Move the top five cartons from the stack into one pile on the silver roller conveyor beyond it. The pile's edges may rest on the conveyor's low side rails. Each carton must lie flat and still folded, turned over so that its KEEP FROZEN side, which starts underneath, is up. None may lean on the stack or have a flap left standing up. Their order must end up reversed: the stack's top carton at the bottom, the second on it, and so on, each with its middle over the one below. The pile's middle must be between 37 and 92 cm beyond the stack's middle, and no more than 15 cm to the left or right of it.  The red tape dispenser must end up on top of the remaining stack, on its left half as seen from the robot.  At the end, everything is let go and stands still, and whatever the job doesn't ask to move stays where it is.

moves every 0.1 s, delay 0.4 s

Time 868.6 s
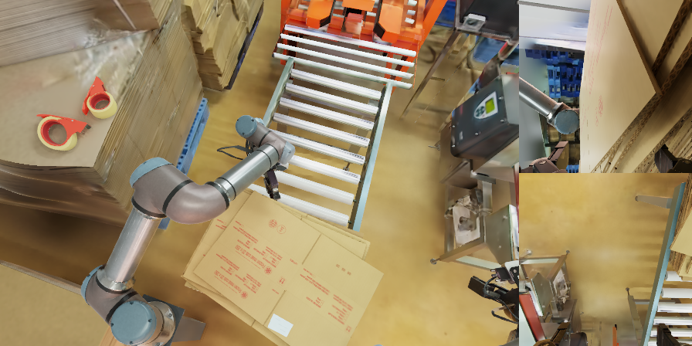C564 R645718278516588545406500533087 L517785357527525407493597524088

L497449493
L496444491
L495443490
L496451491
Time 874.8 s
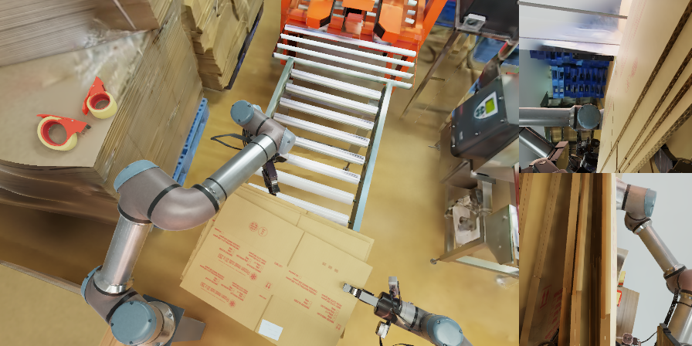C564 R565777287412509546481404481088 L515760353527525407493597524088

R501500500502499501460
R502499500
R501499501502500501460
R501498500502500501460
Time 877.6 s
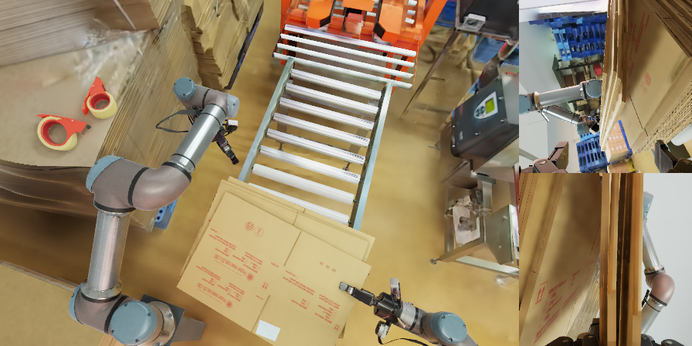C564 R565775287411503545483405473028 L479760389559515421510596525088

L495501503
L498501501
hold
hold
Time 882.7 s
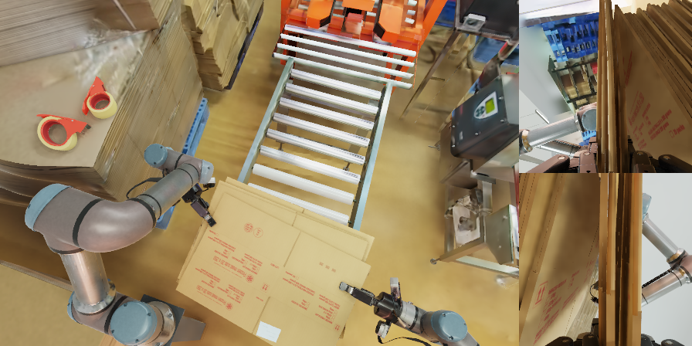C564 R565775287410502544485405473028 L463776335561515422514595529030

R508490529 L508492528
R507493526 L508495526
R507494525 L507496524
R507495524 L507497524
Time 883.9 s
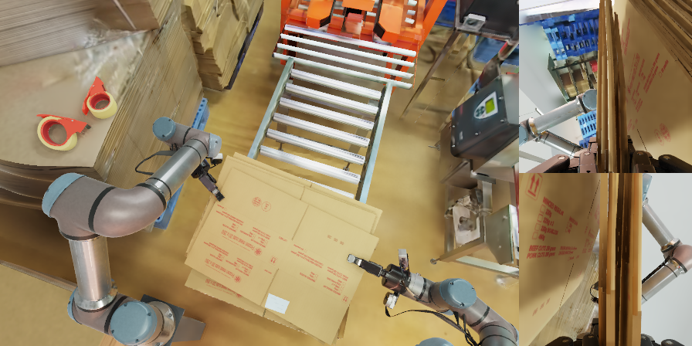C564 R572767308410501544484405471028 L470767356561516423514594530030

R506496522 L507498522
R506494522502500499490 L506496521
R506492521503500499490 L506494521502500499490
R506491521504500498490 L506493521503500499490
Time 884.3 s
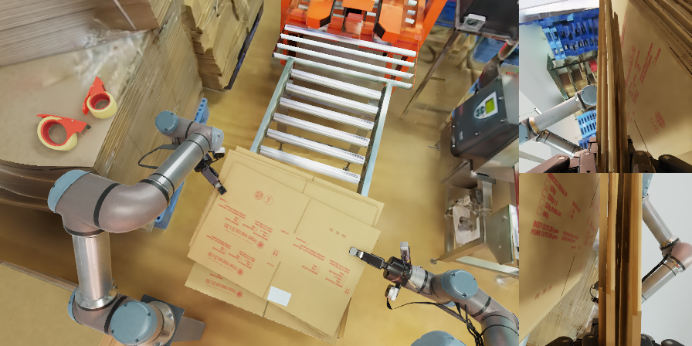C564 R574766313410501544484406471028 L472766362561516423514594531030

R506489521504500498490 L506492521503500499490
R506489521504500498490 L506491521503500498490
R506488521504500498490 L506491521503500498490
R506488521504500498490 L506491521503500498490
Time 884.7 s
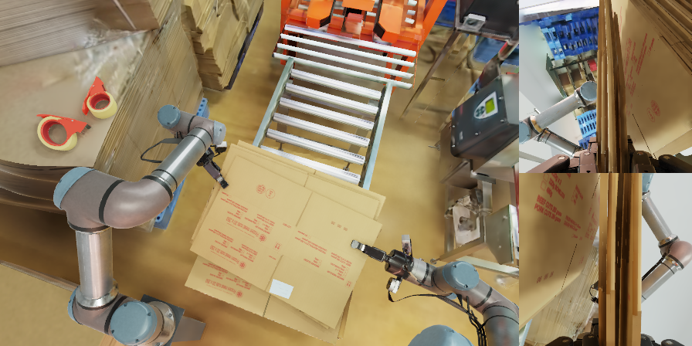C564 R576764319410501544484406469028 L474765367562517423515593532030

R506489520504500498490 L506492519503500498490
R507474526510500496490 L507477525509500496490
R509459533516500493490 L509463531515499493490
R508446534521499490490 L508450532521499490490
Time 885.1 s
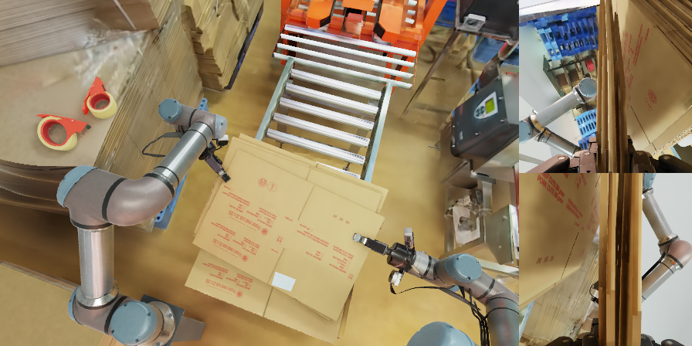C564 R577761324410501544482408466028 L476762372562518423517592535030

R507437532525499488490 L507442530526499488490
R504450523520499490490 L505452522521499490490
R502464514515500493490 L503466514515500493490
R501479507509500496490 L502480508509500496490
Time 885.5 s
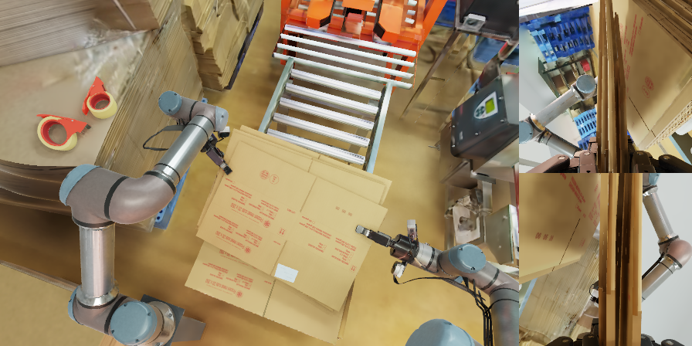C564 R579755330410501544478412458028 L478756378563521425521588543030

R500489503504500498490 L501490504505500498490
R500495502 L500495502
R500497501 L500498501
hold
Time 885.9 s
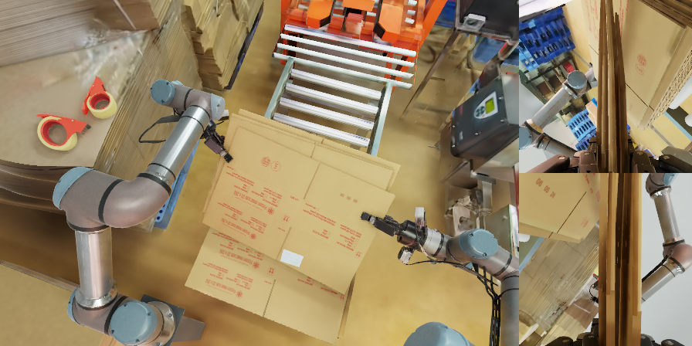C564 R581744335410502544471422445028 L479745383565528430527578556029

hold
hold
hold
hold
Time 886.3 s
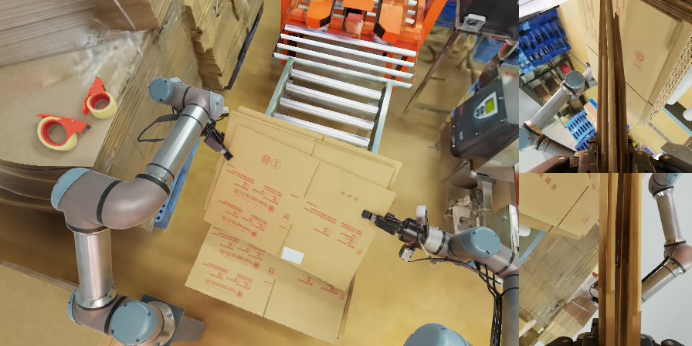C564 R581742336410502544471423443028 L479744384565529430528576558029

R500486503507500497490 L500487503506499497490
R500471507515499493490 L500473506513499493490
R499457510522499490490 L499461507520499490490
R499448511526498488490 L498453508525499488490
R498447512528498487490 L498452508528498487490
R498448511529498486490 L497454507529498486490
R497451510529498486490 L496457506529498486490
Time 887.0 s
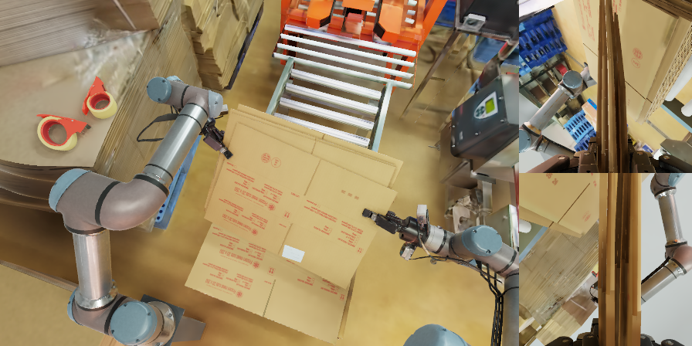C564 R581738337410502544468428438028 L479740385567531433530571563029

R497453509530498486490 L496459505529498486490
R496458509530498486490 L495464504529498486490
R496462509530497486490 L495469504530498486490
R496472511530497486490 L495478505530497486490
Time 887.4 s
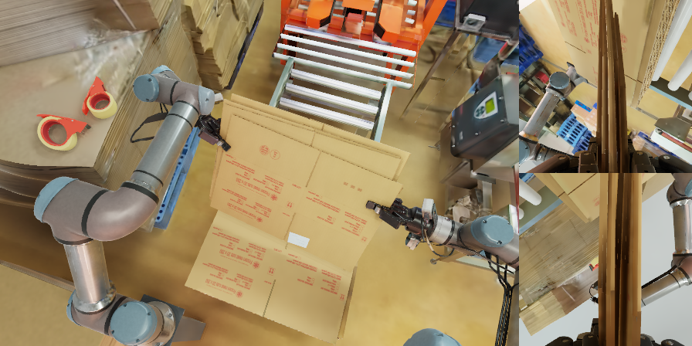C564 R581725340410502543462449423028 L478729387572538442536551578029

R497480512530497486490 L495487507530497486490
R498487516529497486490 L496494510529497487490
R499493519529497487490 L498498514528497487490
R500496517523497490490 L499500512522498490490
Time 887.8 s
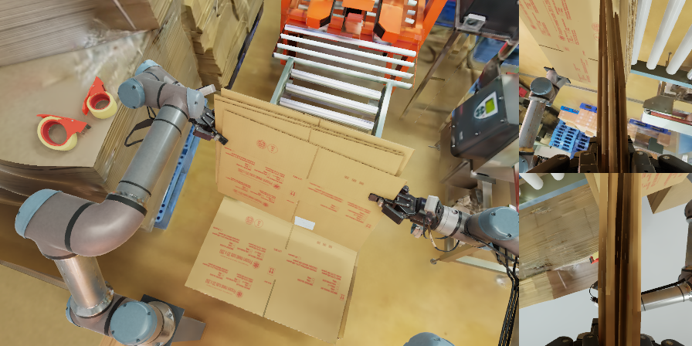C564 R580716342409503542459474413028 L477720388578541453540525588029

R501501518520498491490 L500504513519498491490
R501505518517498492490 L501508514517498492490
R502508520516498493490 L501511516516498493490
R502509520515498493490 L502512516515498493490
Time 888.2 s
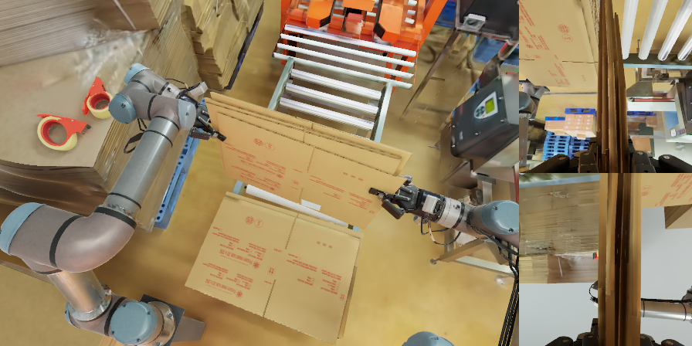C564 R579712346409504541459500409028 L476719391584542465539499592029

R503512519513498494490 L502514515513499494490
R503515518511499495490 L502516515511499495490
R503517517510499496490 L503519514509499496490
R503519516509499497490 L503522515508499496490
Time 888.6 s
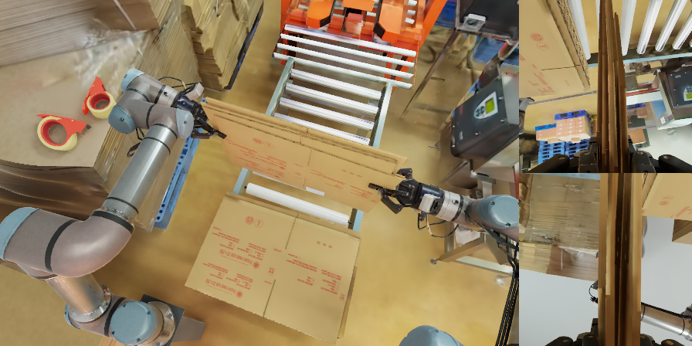C564 R580713350408505540462516409028 L477721394587540472537483592029

R503520516509499497490 L503523514508499497490
R503520516509499497490 L503523514508499497490
R503520516508499496490 L503523514507499497490
R502517513507499497490 L502520512506499497490
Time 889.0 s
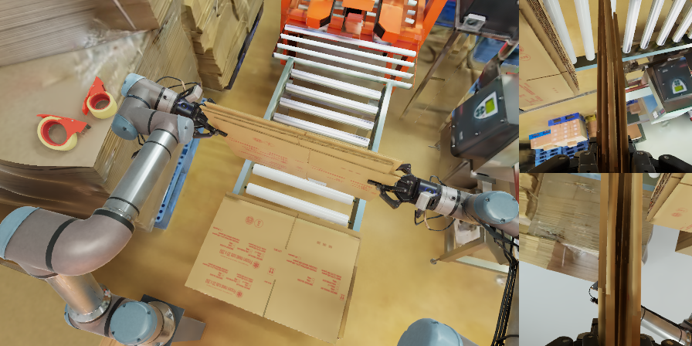C564 R581717354408506539463526411028 L477724398589539477535473590029

R502517513507499497490 L502520512506499497490
R502518512507499497490 L502521512506499497490
R502519513507499497490 L503522512506499497490
R502520513507499497490 L503523512506499497490
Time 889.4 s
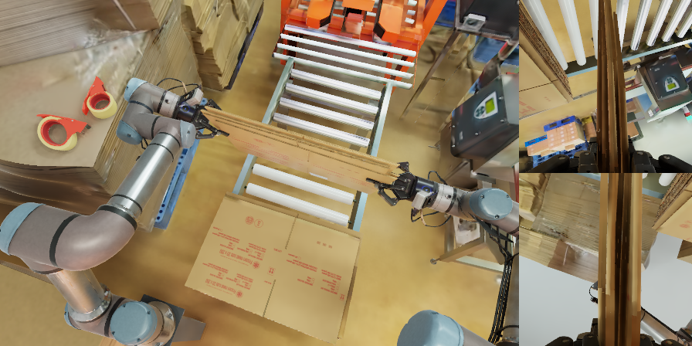C564 R582721358408506539465533412028 L478729401591538480533466588029

R502521514507499497490 L503524513506499497490
R502521514507499497490 L503524513507499497490
R502521514508499497490 L503524513507499497490
R502520513507499497490 L502522512506500497490
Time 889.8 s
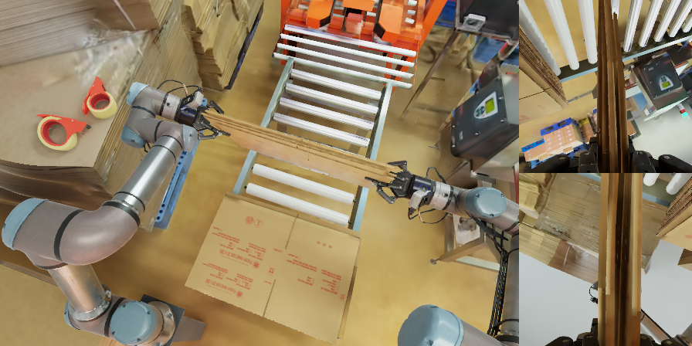C564 R582725361408506539466539414028 L479733404592536483532460586029

R502520512507499497490 L502523511507500497490
R502521512507499497490 L502523511507500497490
R502521512508499497490 L502524511507499497490
R502522513508499497490 L503524511507499497490
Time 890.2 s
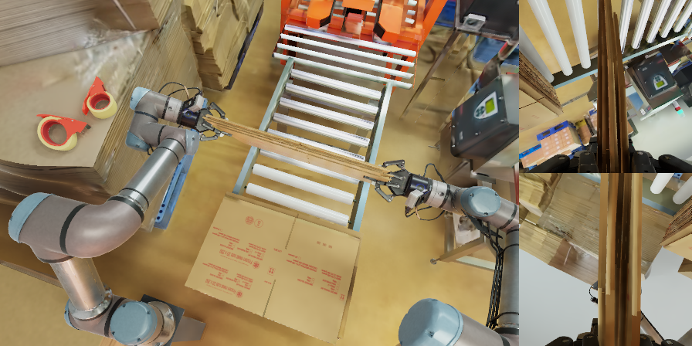C564 R583730364408506538468544416028 L479737407593535486530455584029

R502522513508499497490 L503524511507499497490
R502522513508499497490 L502525511507499497490
R502522513508499496490 L502525511507499497490
R502519511507499497490 L502522510507499497490
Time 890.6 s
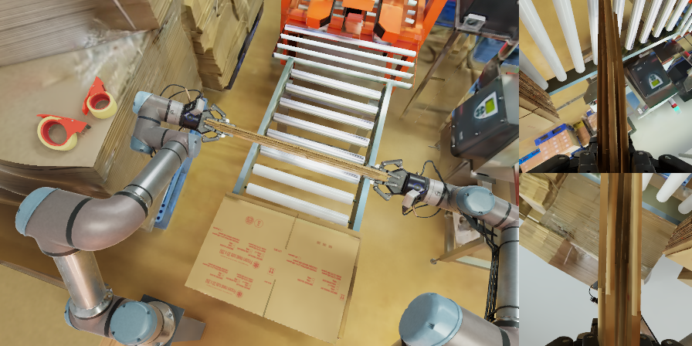C564 R584735367408506538470550419028 L480743410594533488528449581030

R502520511507499497490 L502522510506499497490
R502521510507499497490 L502523509507499497490
R502521510507499497490 L502524510507499497490
R502522511508499497490 L502524510507499497490
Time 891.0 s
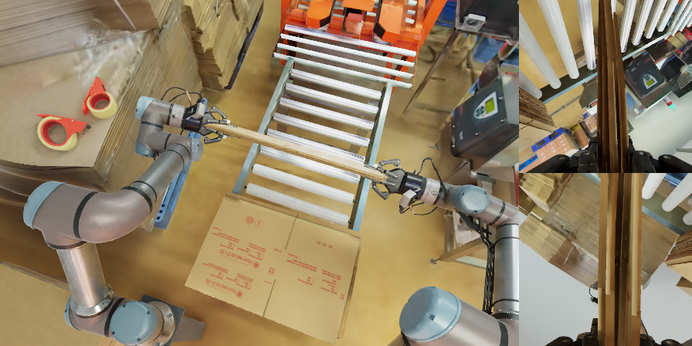C564 R584740370408506538472557422028 L480748412595531491526443578030

R502523511508499497490 L502525510507499497490
R502523511508499497490 L502525510507499497490
R502523511508499497490 L502525510507499497490
R501522510507499497490 L502524509506499497490
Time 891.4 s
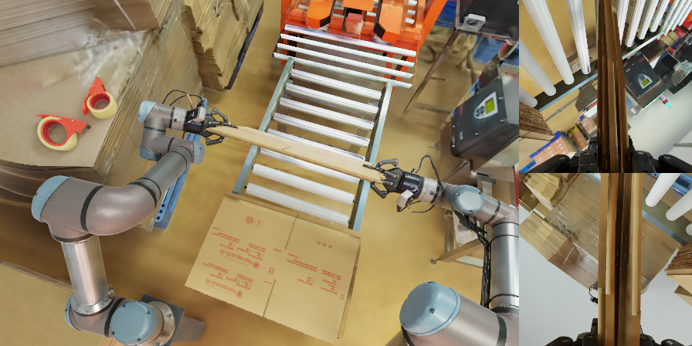C564 R585744373408507538474562426028 L481753415596529494524437574030

R501522510507499497490 L502524510507499497490
R501522510507499497490 L502524509507500497490
R502523510508499497490 L502524510507500497490
R502523510508499497490 L502524510507500497490
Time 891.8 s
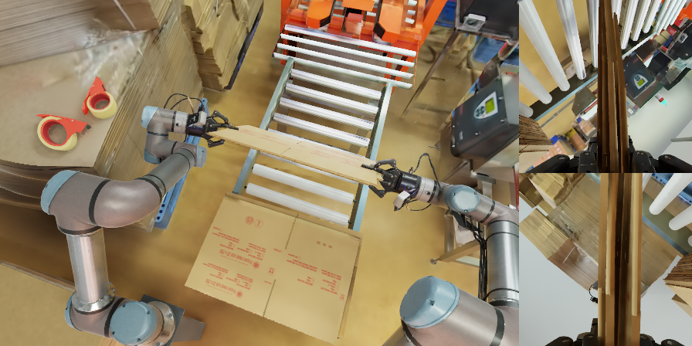C564 R585749375407507537476567430028 L481758417596526496521432571030

R502524510508499497490 L502524510507499497490
R502524511508499497490 L502525510507499497490
R502524511508499497490 L502525509507499497490
R502523510507499497490 L502524509507499498490
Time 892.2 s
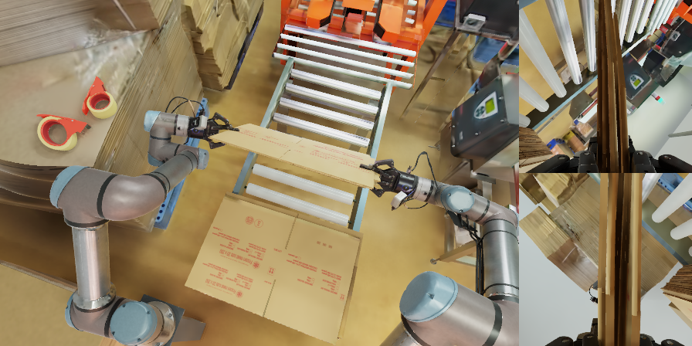C564 R586754377407507537479572434028 L482764419597524498519428566030

R502523510507499497490 L502524509507499498490
R502523509507499497490 L502524509507499498490
R502523510508499497490 L502524509508499497490
R502524510508499497490 L502525510508499497490
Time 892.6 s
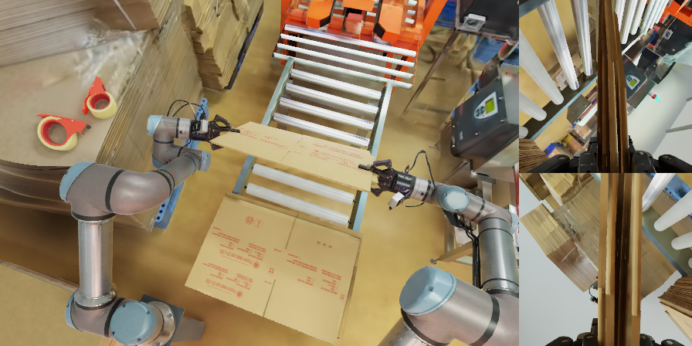C564 R586760380407507537481576438028 L482769421598521500517423562030

R502524510508499497490 L503525510508499497490
R502524510508499497490 L503525510508499497490
R502524509508499497490 L503525509508499497490
R502521508507499497490 L502522508507499497490
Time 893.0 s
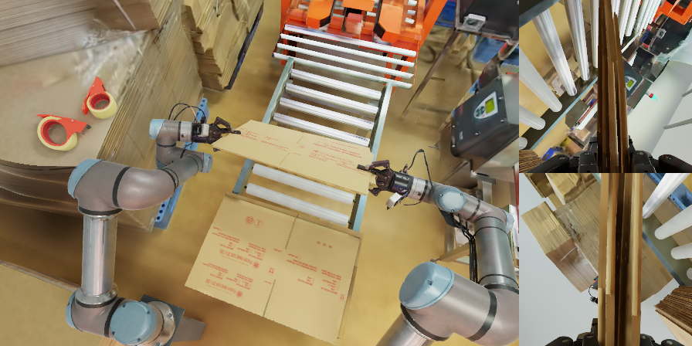C564 R587765382407507537484580443028 L483774423598519502514419557030

R502521508508499497490 L502522508507499497490
R502522508508499497490 L502522508507499497490
R502523509508499497490 L503523509508499497490
R502524509509499497490 L503524509508499497490
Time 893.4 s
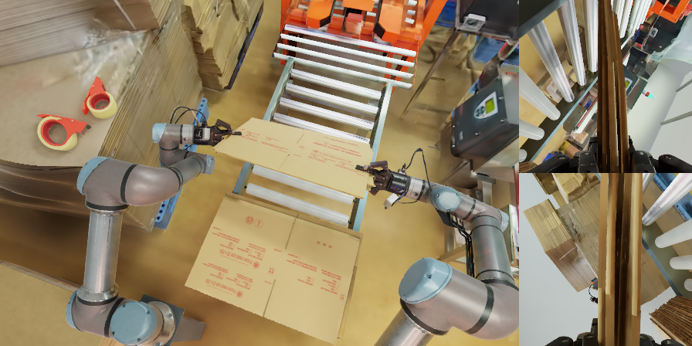C564 R588770385407507536486584448028 L483780426599516504512415552030

R502525509509499497490 L503525510508499497490
R502525509509499497490 L503525510508499497490
R503524509509499497490 L503525509508499497490
R503524509509499497490 L503525509508499497490
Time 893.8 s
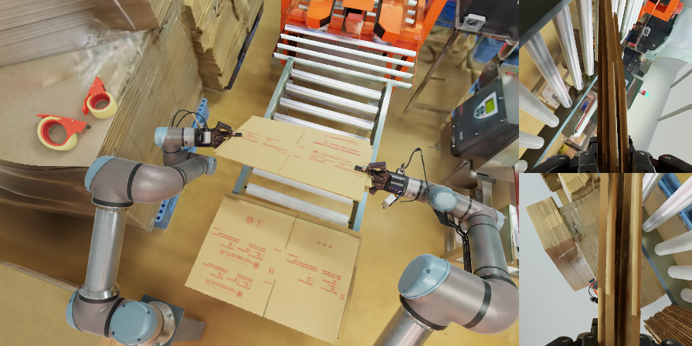C564 R588775387407507536489588454028 L484784427599513506509412546030

R503524509509499497490 L503525509508499497490
R503525509509499497490 L503526509509499497490
R503525509509499497490 L503526509509499497490
R503525508509499497490 L503526509509499497490
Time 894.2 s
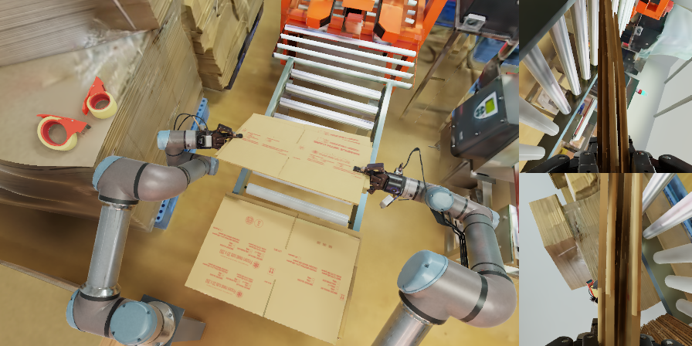C564 R589780389407507536492591460028 L484790430599510507506408540030

R503525508509499497490 L504526508509499497490
R503525508509499497490 L504526508508499497490
R503525508509499497490 L503526508508499498490
R502525508508499497490 L503526508508499498490
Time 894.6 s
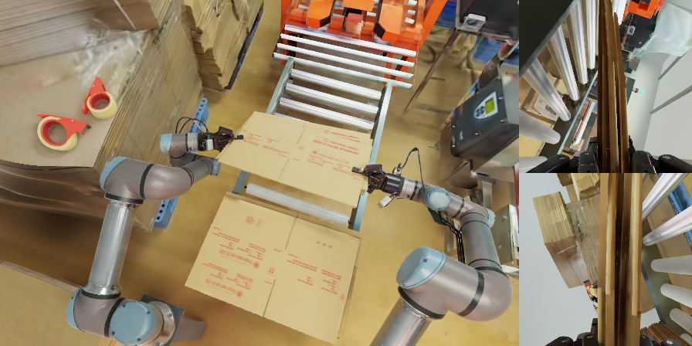C564 R589786391407507536495594467028 L485795432599506508503406533030

R502525507508499497490 L503526508508499498490
R502526507508499497490 L503526507507499497490
R502526507508499497490 L503526507507499497490
R502526507508499497490 L503526507507499497490
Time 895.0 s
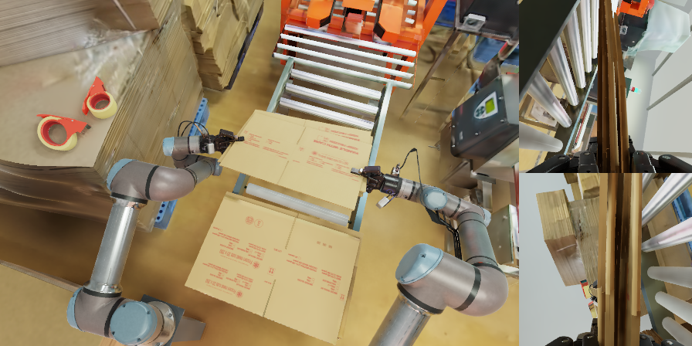C564 R590792393407507535497596474028 L486801434600503509501403526030

R502526506508499497490 L503526507507499497490
R502524506507500497490 L503524506507499498490
R502523505507500498490 L503523506506499498490
R502521504506500498490 L502522505506500498490
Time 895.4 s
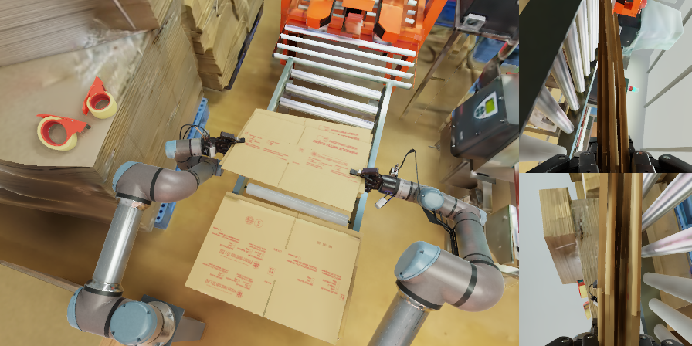C564 R591797394407507535500598480028 L486806435599500510498402520030

R501520504506500498490 L502520504505500498490
R501518504505500498490 L502519504504500498490
R501517503504499499490 L502518503504500499490
R501516503504499499490 L502516502503499499490
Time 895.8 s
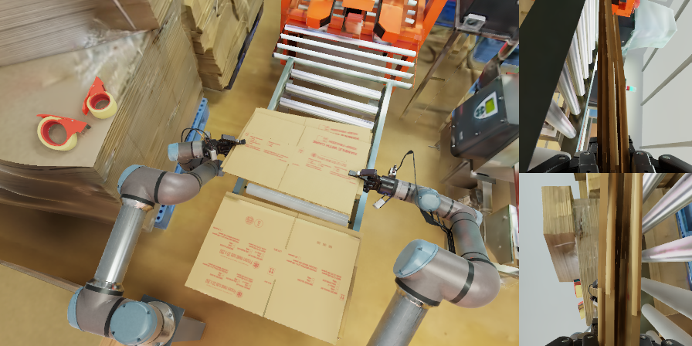C564 R591803396407507535502599486028 L487812437599497511496401514030

R501514503503499499490 L502515502503499499490
R501513502503500499490 L502514502
R501512502503500499490 L502513502502500499490
R501511501 L502512502502500499490
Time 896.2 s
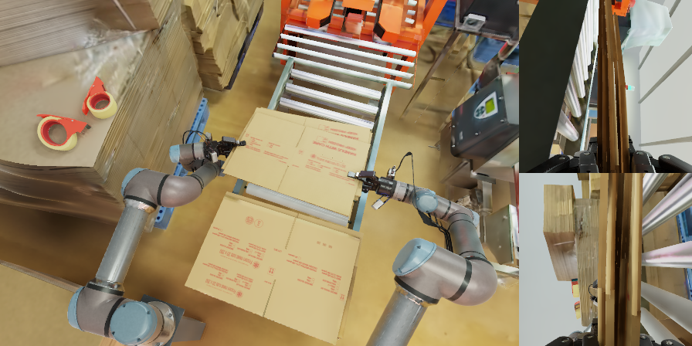C564 R591806397407507535504599490028 L487815438599495511494401510030

R501510501 L501511501
R501510501502500499490 L501510501502500499490
R501509501 L501509501
R501508501 L501508501
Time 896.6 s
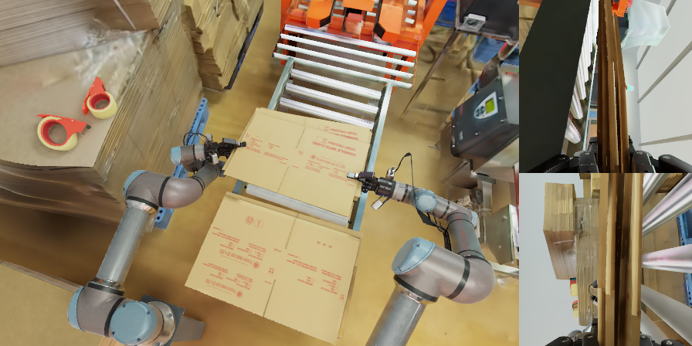C564 R592809397407507535505600492028 L487818438599494511493400508029

R501508501502500499490 L501508501
R501507501 L501507501501500500490
R500507501 L501507501
R500507501 L501507500
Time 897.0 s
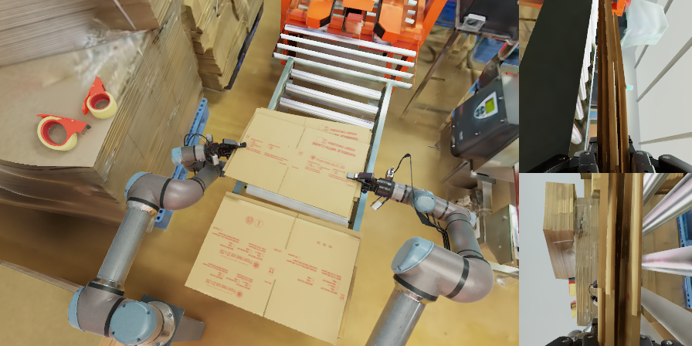C564 R592811398407507535506600494028 L487820439599493511493400506029

R500507501 L501507500501499500490
R500506501502500500490 L501507500
R500506501 L501507501501499499490
R501506500 L501507501
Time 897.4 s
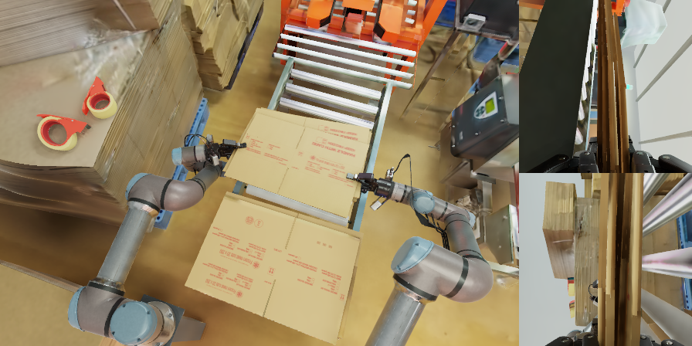C564 R592812398407508535506600495028 L487821439599493511493400505029

R501506500 L502507501
R501506500 L502507501501500499490
R501506501501500500490 L502506500
R501505501 L501505500
